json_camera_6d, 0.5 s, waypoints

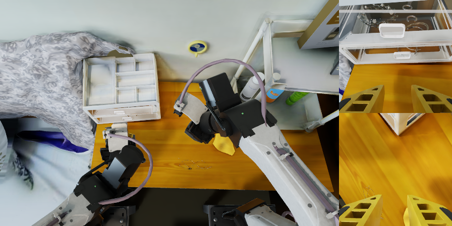R 71 35 645, -34 12 93, 55 -78 30, 27. L -149 75 705, -9 -57 82, 100 -7 7, 29. Camera 776, 0 -35 -94
{"right": {"position": [0.071, 0.035, 0.645], "rotation": [-0.759, -0.619, -0.200, 0.553, -0.776, 0.303], "gripper": 0.027}, "left": {"position": [-0.149, 0.075, 0.705], "rotation": [-0.018, -0.822, -0.569, 0.995, -0.068, 0.067], "gripper": 0.029}}

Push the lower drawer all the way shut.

{"right": {"position": [0.071, 0.035, 0.645], "rotation": [-0.760, -0.619, -0.200, 0.553, -0.776, 0.303], "gripper": 0.028}, "left": {"position": [-0.143, 0.077, 0.702], "rotation": [-0.040, -0.821, -0.569, 0.997, -0.071, 0.033], "gripper": 0.030}}
